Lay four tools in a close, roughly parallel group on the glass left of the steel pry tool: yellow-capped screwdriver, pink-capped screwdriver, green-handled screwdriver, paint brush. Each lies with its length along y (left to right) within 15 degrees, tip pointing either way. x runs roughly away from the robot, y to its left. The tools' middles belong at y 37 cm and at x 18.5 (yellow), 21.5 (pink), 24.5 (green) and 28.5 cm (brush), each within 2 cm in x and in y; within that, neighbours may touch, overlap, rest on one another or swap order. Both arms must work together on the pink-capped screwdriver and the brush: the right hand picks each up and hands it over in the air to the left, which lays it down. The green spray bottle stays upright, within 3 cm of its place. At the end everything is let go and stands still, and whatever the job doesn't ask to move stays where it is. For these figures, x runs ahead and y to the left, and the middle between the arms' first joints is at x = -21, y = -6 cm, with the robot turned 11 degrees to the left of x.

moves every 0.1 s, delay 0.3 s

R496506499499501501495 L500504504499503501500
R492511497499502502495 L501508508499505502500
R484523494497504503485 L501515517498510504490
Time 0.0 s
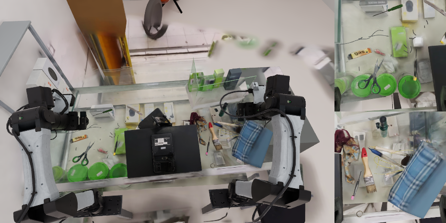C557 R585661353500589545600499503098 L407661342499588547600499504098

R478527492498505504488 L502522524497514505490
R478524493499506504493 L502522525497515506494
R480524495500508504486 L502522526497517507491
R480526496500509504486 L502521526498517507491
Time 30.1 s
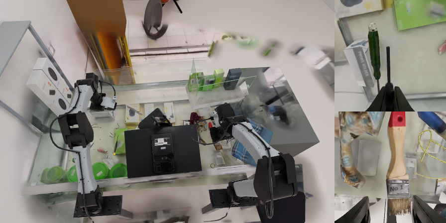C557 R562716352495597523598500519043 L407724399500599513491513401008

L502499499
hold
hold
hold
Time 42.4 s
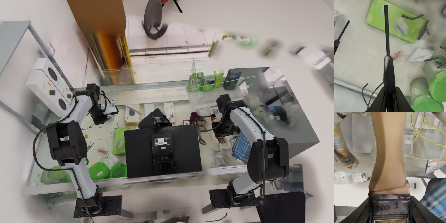C557 R566712350500600499598500519036 L411718376499600507545507411008

L486498525501531501492
L491498516500523500492
L492502512500521499492
L494504509500519499492
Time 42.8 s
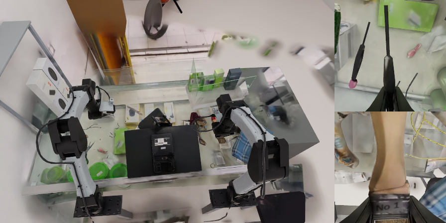C557 R566712350500600499598500519036 L406718385498600510517510402008

L494506512500518499492
L495505511500514499492
L497505508501509499492
L499505503501506498492
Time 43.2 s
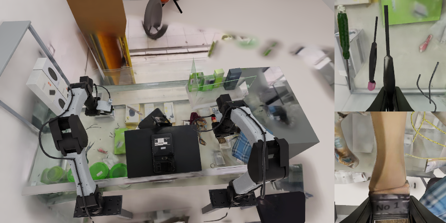C557 R566712350500600499598500519036 L403720388499600510499510400008

L500506502501503498492
L500509501
L500511501
L500510501
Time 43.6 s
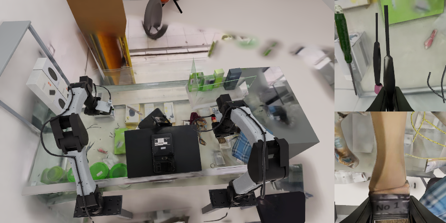C557 R566712350500600499598500519036 L403721390499600510492510401008

L500507502
L499504503
L499503502
L500503501
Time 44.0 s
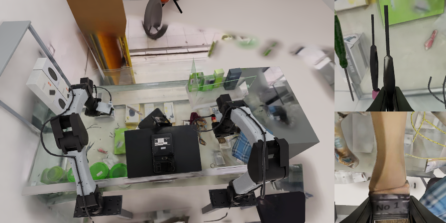C557 R566712350500600499598500519036 L403724390500600510491510401008

L500503501
L500503501
L500503500
L500503501
L500503501
L500503500
L500503500
L500503500
L500503500
L499509499498501499492
L498515498497501499492
L498520496496501499492
L497522496495500500492
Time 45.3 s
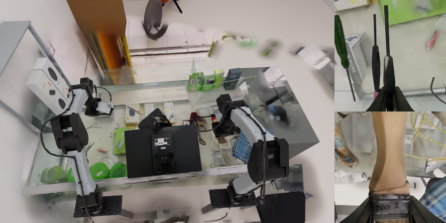C557 R566712350500600499598500519036 L403724390500599510491510401008

L498519497496500500492
L499515499497500500492
R496499501502499501490 L499508500
R493498502503497503490 L499504501
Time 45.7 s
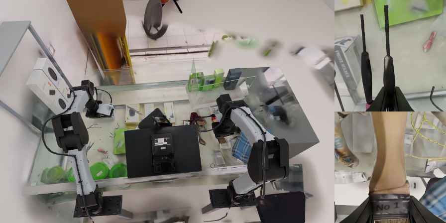C557 R566712350500600499598500519036 L402729389501600506491506401008

R484495504508494507490 L498502501500500501514
R475493506512490512490 L498502501500500501514
R467493506515487515490 L499502501500500501512
R463495506516485517490 L499502500
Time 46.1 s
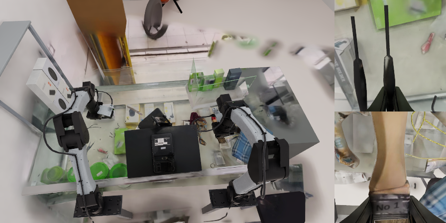C557 R565711350499600500598501519036 L402732389501600504491504401008

R461496507517484517490 L499494499501500501500
R460495509518484518490 L498486499503500501500
R463494510517485517490 L500471498506500501500
R465494511516486516490 L501457497510499500500
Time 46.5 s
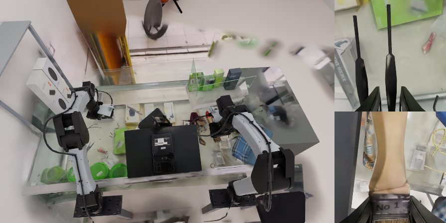C557 R556708351484598514594512531036 L402732389501600505491505401020

R468494511515487514490 L502445498513499500500
R466494511516486515490 L509439499518495495500
R463492510518485517490 L517441498520492490500
R460490511520484518490 L525453494519489485500
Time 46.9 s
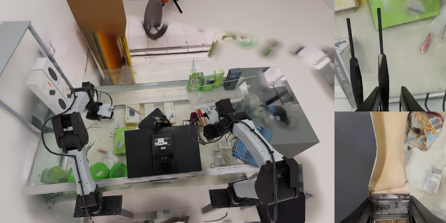C557 R547705352467592524588520544036 L403727387501600507491508401020

R458488512521483519490 L529462495518488481500
R458485513522483520490 L532467497518488478505
R458484513522483520490 L534468498517488476505
R457482512523483520490 L535466499517489475505
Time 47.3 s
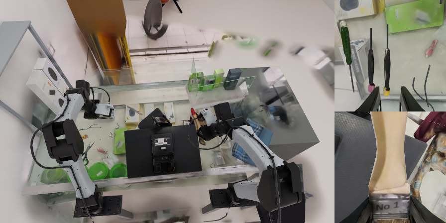C557 R538704352451582530578526557036 L408715383509597523499523403020

R456480512524483520490 L536463500517490474500
R457479511524483521490 L537462500516491473500
R458479511524483521490 L538462499515493472500
R458481511523483521490 L539462498514494471500
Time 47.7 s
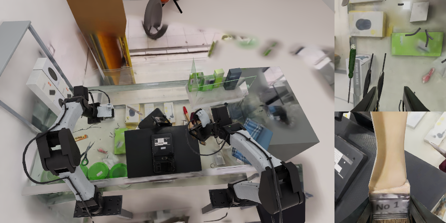C557 R527702354434567534565528571036 L418711378526590534515531406027

R458482509522483521490 L540461497513496471500
R459481508522483521490 L540460496512498470505
R460478507523484521490 L540459496511500470505
R461476506524484522490 L542459495510502470500
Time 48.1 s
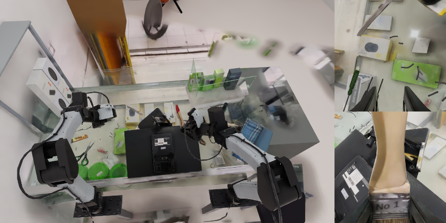C557 R516699356419548533549525584036 L427706374544578544531533411027

R461476504524484522490 L543458493509503470500
R463476502524484521490 L543457491508505470500
R465475500524484521490 L542456490507506470500
R472474499521487518490 L542455489506508470506
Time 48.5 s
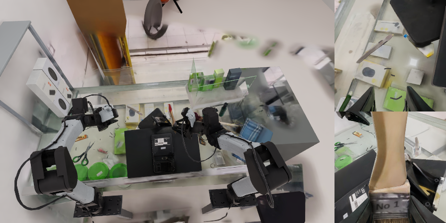C557 R506696358409530528535519592036 L436702372560564548539529413031

R479473499519490516490 L542455488505510471506
R487474498515493512490 L542454486504512472505
R493480497511495508490 L542454484504514473500
R496488496508497505490 L542453482503516474500
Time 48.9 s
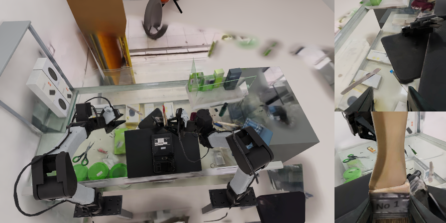C557 R497695359403512519520511597036 L448696368576545547543519412035

R497494496505498503490 L542453481502517475500
R497496497504498503490 L542453481502518478500
R497498497503498502490 L541456480501519480500
R497498497503499502490 L531466485501515485500
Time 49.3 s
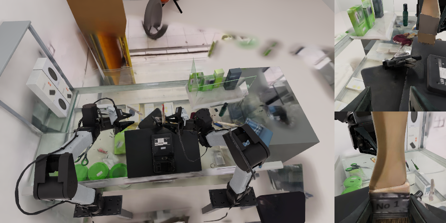C557 R495690359401504516516504599036 L462689363591522534534505406038

R497498497503499502490 L528473489501512489505
R497499498503499502490 L527477492501508492505
R498499498503499502490 L527479494502507494500
R498499498503499502490 L525481495503505495500
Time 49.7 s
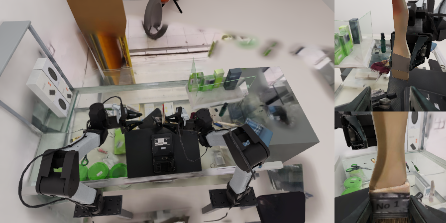C557 R495690359401503516516503599036 L472682359598508520520499402039

R498499498502499502490 L520481499504503496500
R498499498502499502490 L515481502505502496500
R498499498502499502490 L513481505505500497500
R498499498502499502490 L512482506505499497500
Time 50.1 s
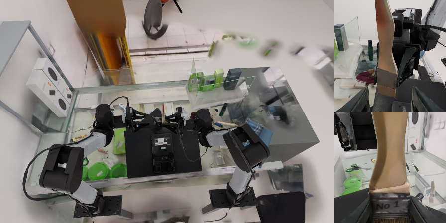C557 R495690359401503516516503599036 L480680356599504511511494401042

R498499498503499502490 L512483506506498497500
R498499498503499502490 L512484507506498498500
R498500498503499502490 L512485507506497498500
R498500498503499501490 L510484508506497498500
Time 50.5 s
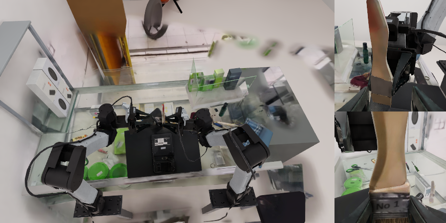C557 R495689359401503516516504599036 L484679355600503508508493401042

R498500498 L507486507505497498500
R498500498 L505486507505497498500
R498501498 L504486507505498498500
R498501498 L504486506505498498500
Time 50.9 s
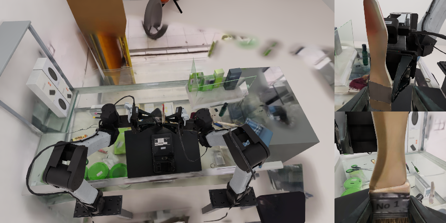C557 R495689359401503516516503599036 L486679356600503508508494401042

R498500498 L504486506505498498500
R498500498 L504486505505498498500
R498501498 L504486505505498498500
R498501498 L504486505505498498500
R498501498 L504486505505498498500
R498501498 L504486505505498498500
R498501498 L503486505505498498500
R498500498 L501489503504499498500
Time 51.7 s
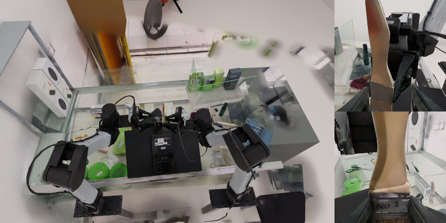C557 R495689359401503516516503599036 L486679356600503509509494401042

R498500498 L500493502503499499500
R499500498 L500496501
L500497501
L500497500
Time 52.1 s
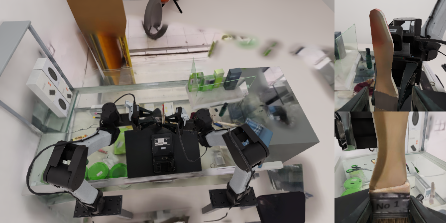C557 R495689358401502515515502599036 L487676357599501510510497401042

L500497500
L500497500
L500497500
L500497500
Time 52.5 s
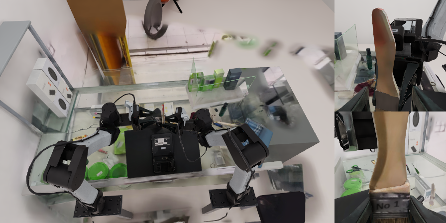C557 R494689358401502515515502599036 L487676357599501510510497401042

L500497500
L500497500
L500497500
L500497500
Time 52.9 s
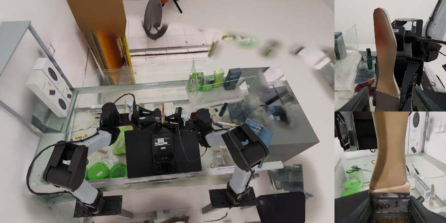C557 R494689358401501515515501599036 L487676357599501511511497401042

L500498499
hold
hold
hold
hold
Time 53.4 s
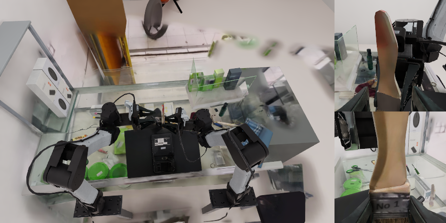C557 R494689358401501515515501599036 L487676358599501511511498401042

L507502501
L514506503
L520508504
L521512507
L518512508
L515509508
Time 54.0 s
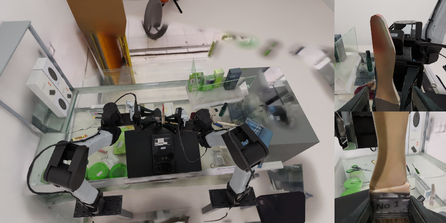C557 R494689358401501515515501599036 L490675357600500510510499400042

L511505507
L508505506
L505507505
L503508504
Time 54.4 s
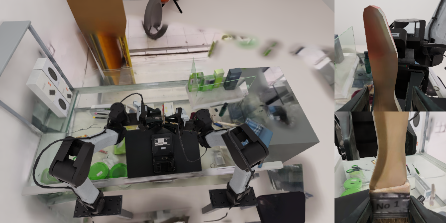C557 R494689358401501515515501599036 L496677358600500509509499400042

L502508504498500501460
L501508504498500501460
L501508503498500501478
L501508502498501501479
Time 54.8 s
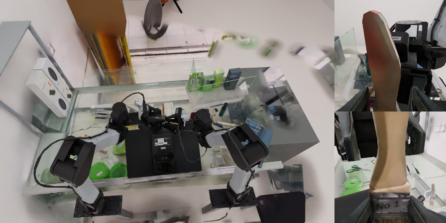C557 R494689358401501514514501599036 L497676359599500511511500401021

L501508502498501501479
L501508502
L501508502
L501508502
L501508502
L501507501
R499498500500500501521 L501506500
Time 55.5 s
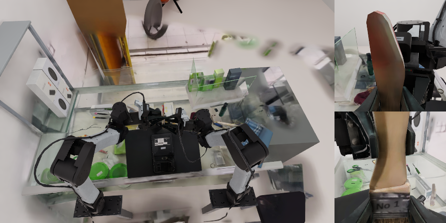C557 R495689358401502515515501599036 L497676359599500511511500401021

R499498500500500501521 L500506500
R499498500500500501519 L500506499
L500504499
L500502499
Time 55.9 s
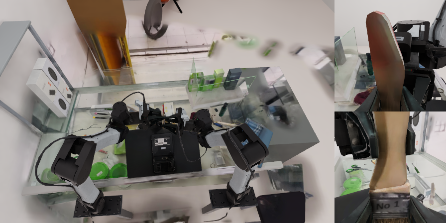C557 R495690358401502515515501599045 L497677360599500510510500401021

L500502499
R508499499 L491502498
R516499498 L483502498
R529499495499500498500 L470505501500498502490
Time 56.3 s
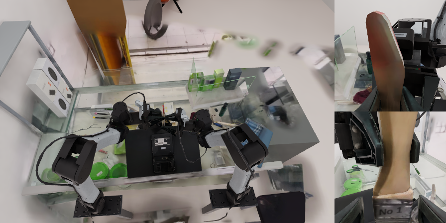C557 R494689358401501515515501599055 L497678360599500510510500401021

R540496494500500497500 L458507504501495504490
R544491491501499496500 L454508504502494505490
R544489488501498492500 L459506506505493508490
R543493485499497487500 L463511512506491510490
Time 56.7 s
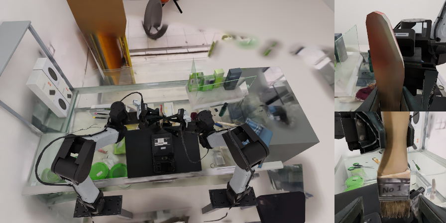C557 R501691358401503516516504599055 L491680362599502514514499401021

R542497484497497484500 L468516513505491512490
R543500484494496482500 L469515517506490514490
R543503483492496480500 L468512521508489516490
R538508480491496482500 L472508518508490515490
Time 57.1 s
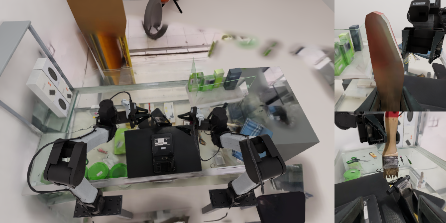C557 R513687357402509518518499598055 L480682366597508522521503402021

R534507476491496485500 L470510518508490517490
R529503474492495487500 L468513519508490519490
R519500475494495492500 L473509515506492516490
R509500478495496495500 L470511517506492518490
